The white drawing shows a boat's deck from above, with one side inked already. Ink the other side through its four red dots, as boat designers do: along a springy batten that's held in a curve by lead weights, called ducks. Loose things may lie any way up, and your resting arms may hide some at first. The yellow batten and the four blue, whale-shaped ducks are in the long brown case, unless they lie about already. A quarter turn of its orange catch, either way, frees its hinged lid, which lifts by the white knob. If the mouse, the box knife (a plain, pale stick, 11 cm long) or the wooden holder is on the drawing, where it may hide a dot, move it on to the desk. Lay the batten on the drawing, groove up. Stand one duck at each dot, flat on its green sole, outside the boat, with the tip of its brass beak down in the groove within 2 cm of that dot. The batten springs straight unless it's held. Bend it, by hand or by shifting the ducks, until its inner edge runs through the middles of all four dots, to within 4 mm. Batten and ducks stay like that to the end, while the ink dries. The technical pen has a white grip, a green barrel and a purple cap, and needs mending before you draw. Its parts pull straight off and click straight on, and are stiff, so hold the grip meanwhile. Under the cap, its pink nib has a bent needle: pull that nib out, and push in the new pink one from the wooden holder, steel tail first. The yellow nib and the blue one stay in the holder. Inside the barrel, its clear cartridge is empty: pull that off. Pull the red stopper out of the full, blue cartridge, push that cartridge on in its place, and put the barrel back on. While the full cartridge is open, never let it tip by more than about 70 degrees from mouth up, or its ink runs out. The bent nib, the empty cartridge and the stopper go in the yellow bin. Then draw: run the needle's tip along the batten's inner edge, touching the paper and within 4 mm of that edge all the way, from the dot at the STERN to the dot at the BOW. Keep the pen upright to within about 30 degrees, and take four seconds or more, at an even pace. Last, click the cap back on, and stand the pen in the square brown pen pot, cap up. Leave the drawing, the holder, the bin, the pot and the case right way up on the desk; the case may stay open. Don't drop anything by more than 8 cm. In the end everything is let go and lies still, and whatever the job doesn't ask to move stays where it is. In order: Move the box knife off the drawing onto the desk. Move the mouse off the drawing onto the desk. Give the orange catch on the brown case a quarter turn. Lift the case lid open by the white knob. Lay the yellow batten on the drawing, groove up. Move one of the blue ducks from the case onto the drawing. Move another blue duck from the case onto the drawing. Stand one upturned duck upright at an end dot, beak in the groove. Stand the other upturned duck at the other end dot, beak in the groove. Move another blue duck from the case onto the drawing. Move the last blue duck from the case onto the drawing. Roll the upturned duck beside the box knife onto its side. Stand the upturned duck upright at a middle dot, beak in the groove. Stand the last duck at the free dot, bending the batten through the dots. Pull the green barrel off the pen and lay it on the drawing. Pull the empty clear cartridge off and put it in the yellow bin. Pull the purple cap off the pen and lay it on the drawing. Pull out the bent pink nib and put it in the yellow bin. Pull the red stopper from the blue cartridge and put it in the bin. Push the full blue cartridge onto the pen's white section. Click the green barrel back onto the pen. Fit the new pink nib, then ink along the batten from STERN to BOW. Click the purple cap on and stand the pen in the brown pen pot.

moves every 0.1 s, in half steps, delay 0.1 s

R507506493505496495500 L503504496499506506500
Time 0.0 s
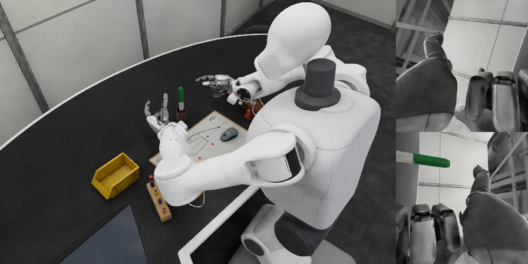C547 R505726541406504466527449418096e626686524 L459718505516469594432565534096e484688382

R514510486509494493500 L509510491495510511500
R528522470520488485500 L515520478489520524488
R541534456529482476500 L524528469487532536488
R555544444538476467495 L527538458484540547484e495486474
R568554432545470462495 L534544451479548553488e493484477
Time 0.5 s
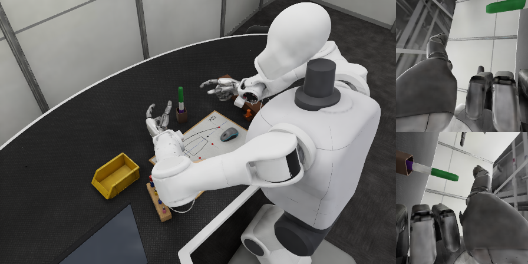C547 R512732532413526458531461413095e631681525 L465723500541483590426551544081e482684379

R571556430547470461500 L533548447477550556483
R571556428549468461500 L534544449479550557488
R566552433546470464495 L538546449479550557485
R559546440540474466495 L538546449479550557489
R548536451533480471500 L536544451478542561500
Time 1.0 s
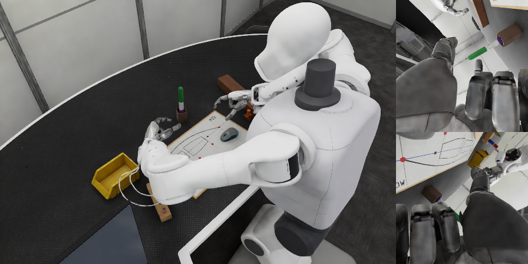C547 R530748513445573459547486413088e636670527 L476737485574533558434523571049e480677375

R537530459525482478500 L538544451479536567500
R524520471518486485500 L536544449481534567500e496466472
R515512480513492490500 L536544449481534567500e497468476
R509506491505496495500 L534544451480532565500
L532538455482530561500
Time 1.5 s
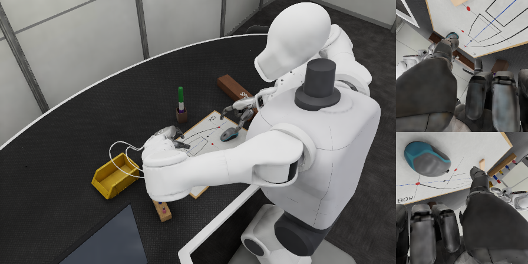C547 R538754504463587468557494418086e634666528 L487751470549584521455504589047e478667372

L527532464486524548500
L520526471489520538500
L515518480491514525500
Re488490502 L511510488494508517500
Re488490502 L505506495497504508500
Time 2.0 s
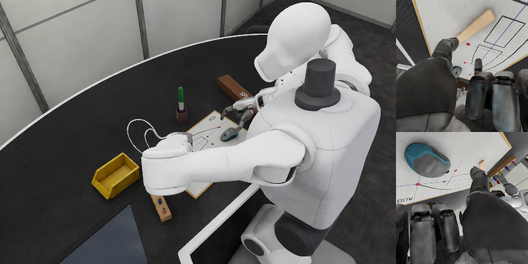C547 R538754504463587468557494418086e633666528 L492759462517599504473501596047e478661372

hold
hold
hold
hold
hold
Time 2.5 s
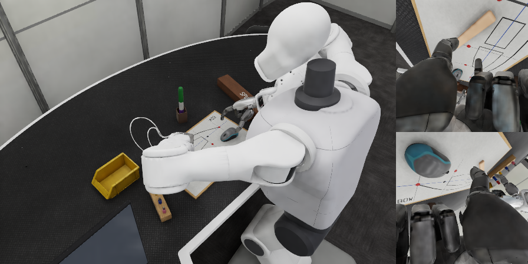C547 R538754504463587468557494418086e632665528 L493759462514599503474501597047e478661372

hold
hold
R500510500 L502512500
R502520502500502500500 L504526501
R506536503500504500500 L510544503
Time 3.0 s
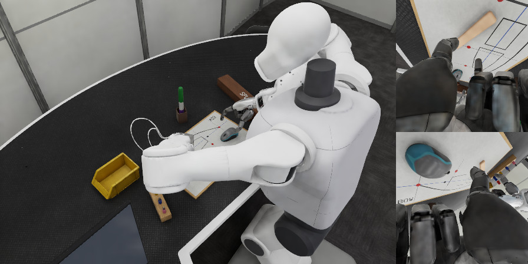C547 R538755504463587468557494418086e631666528 L493761462515599503474501597047e478662373

R509550505500506500500 L513556504
R506546501500504500495 L508546503500500500494
R502538500500500500495 L504534501500500500494
R500532500 L502524500500500502484
R502530500 L502516500500500500486
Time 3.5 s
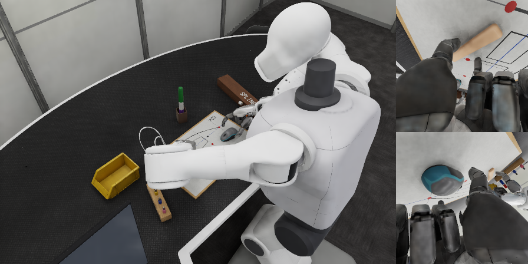C547 R540766505462587469554494416081e627672528 L495772462514599503474501597037e478668379

R502520500500500500484 L500506500500498500470
R500510498500500500484 L502500500500500500475
R500504500500500500469 L500500500500500500484
R500502500500500500475 L498500500500500500484
R500502500500500500492 L498500500500500500484
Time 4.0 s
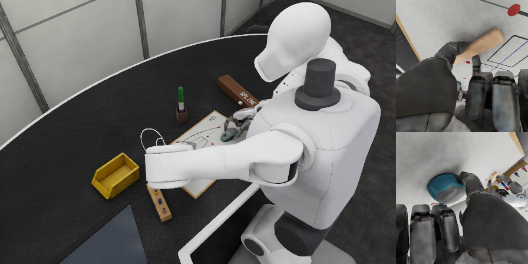C547 R540770505462587469554495416049e625674527 L495774462514599503474501596019e478668379

R500502500500500498492
R500500500500500498492
hold
hold
hold
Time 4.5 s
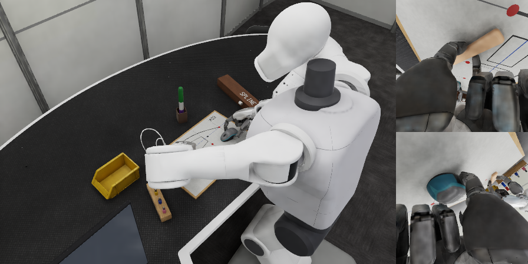C547 R539770505462587469554494416049e626674527 L495774462514599503474501596019e478668379

hold
R500490500 L500488500
R500478500 L500478500
R492470519500502502490 L483472508500494500490
R484468534500504502490 L470468516500490500490
R468482565500508500490 L437484531500478502490
R456498593500510500490 L409500544500468500490
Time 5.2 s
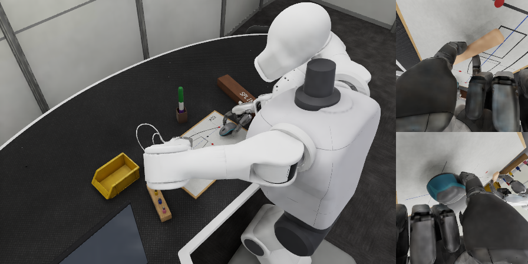C547 R537764511461587470552494415049e627671528 L489768465514599504467501594019e478666379

R453502599500510502490 L406504549500466500490
R453502599500512500490 L406504551500468500490
R451502599500512500490 L408506549500468500490
R449502600500510502490 L414506548500468500490
R452502597500510500490 L427504540500474500490
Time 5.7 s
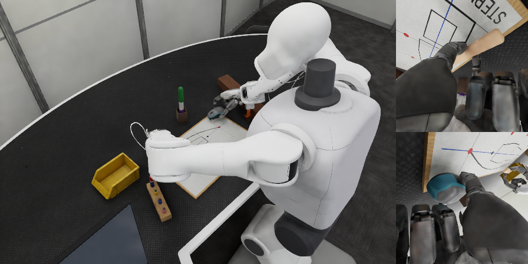C547 R524765539458587475541494409049e620674527 L463768479512599509439500579019e479671388

R454502593500510500490 L442504532500480500490
R460502576500508500490 L462504521500486500490
R468502559500506500490 L478502515500492500490
R477500541 L489502508
R483500526500502502490
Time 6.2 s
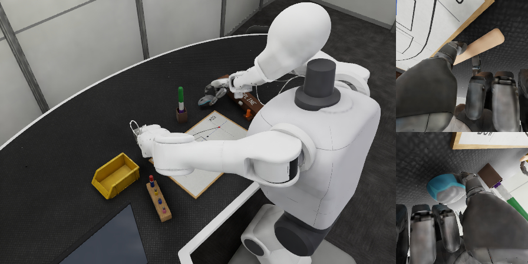C547 R514765561456588479534494406049e608680524 L450769485510599511427500569019e482675395

R491500511
hold
hold
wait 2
R500510500 L500508500
R498518500 L500518498
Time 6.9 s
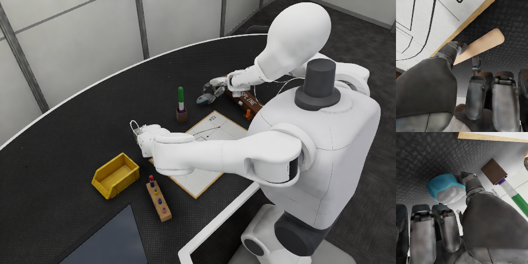C547 R513766564456587479533494406049e605682523 L450770485510599510427500569019e482675396

R498522498 L500522500
R498524498 L500524500
R500518498 L502518500
R500514498 L502514500
R498506500500500500532 L500506500500498500520
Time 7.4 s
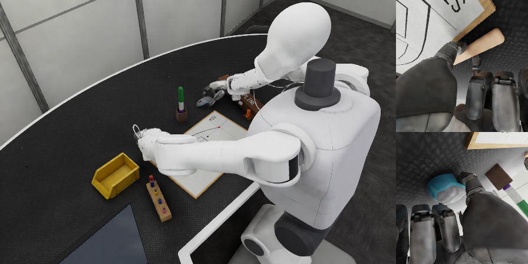C547 R513771564456587479533495406049e603685521 L450775485510599510427500569019e483679398

R498502498500500498532 L500500500500498500520
R500500498500500500517 L498500500500500500515
hold
hold
hold
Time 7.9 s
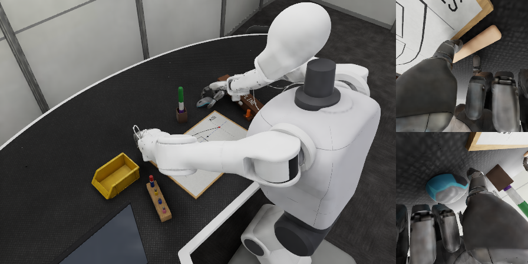C547 R512772563456587479533494406075e603685521 L450775485510599511427500568033e483679398

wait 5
R500490500 L502492500
R500478500 L502482500
R502456502 L500466500
R506438499 L496452499
R534446485503498494494 L494462499
R561462470507494489494 L494476499
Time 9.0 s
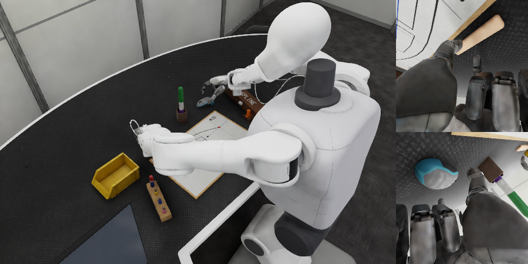C547 R514762562457588479534494406074e609677525 L451768485511599510427501569033e481674395

R583472457510490487488 L498488500
R598478445510488485490 L496496501
R603480444510490485487
R603480444512490484490
R594482449510490487489
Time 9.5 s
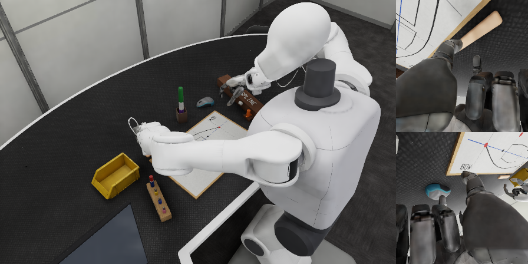C547 R538755547472595484543498410052e631663528 L450766485511599510427501568033e481673394

R584484452508490487493
R569488460507492489492
R557490470507494491495
R540492479505496493500
R524494487
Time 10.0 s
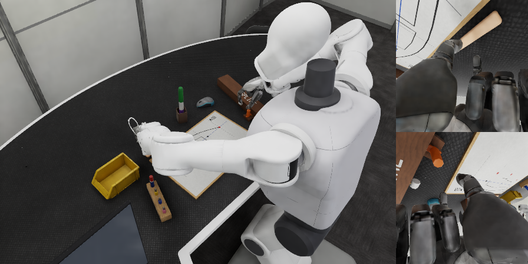C547 R557751535483598489550499414037e650659523 L450766485511599510427501568033e481673394

R511498494
hold
hold
hold
R503512504
R505524505
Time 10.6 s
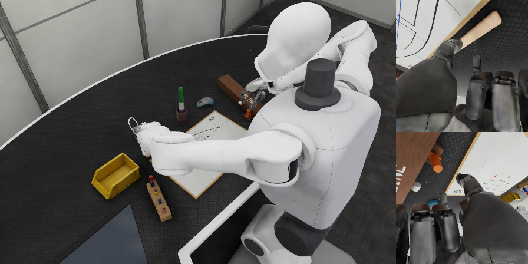C547 R560751534483598490550499414037e652659522 L450766485510599510427501568033e481673394

R509540505500498500494
R513552508500498500494
R511542505
R506526501
R502512502500500498479
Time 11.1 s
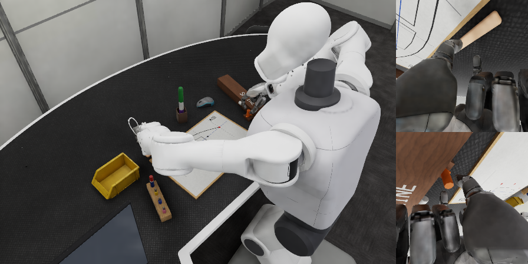C547 R562761536483598490551500414031e648661524 L450766485510599510427501568033e481673394

R500504500500500498479
hold
hold
hold
R500500502500502500505
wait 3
R500498502502490498500
R500496502504480497500
R500496500505468493500
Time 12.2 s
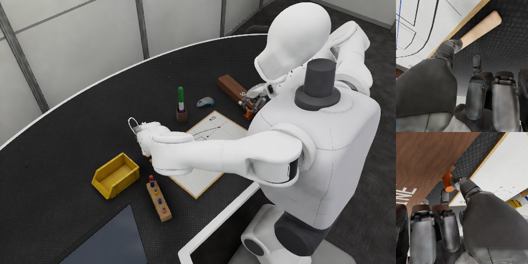C547 R562762536486598489555499417016e646661525 L450766485510599510427501568033e481673394

R498498500507458491500
R496498501509450489500
R498498500511444488500
R498498500513440490500
R496498501513438490500
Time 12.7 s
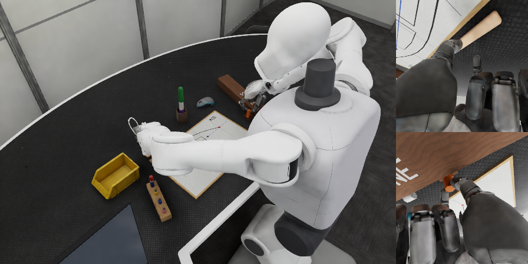C547 R563762536500600495587498450016e642658526 L450766485510599510427501568033e481673394

R496498501515436492500
R496498501516436496500
R496498501516438498500
R496498499518438500500
R496498499516440502500
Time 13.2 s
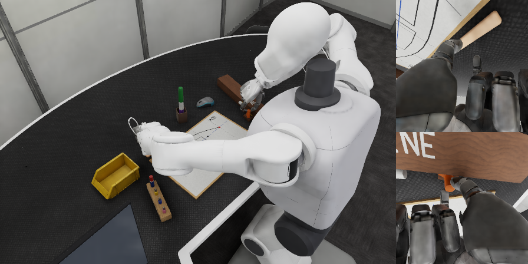C547 R563762536504599512599495509016e632654527 L450766485510599510427501568033e481673394

R496498501514444502500
R496498499512452502500
R496498499511458505500
R496498499507470505500
R496498499504480503500e469482498
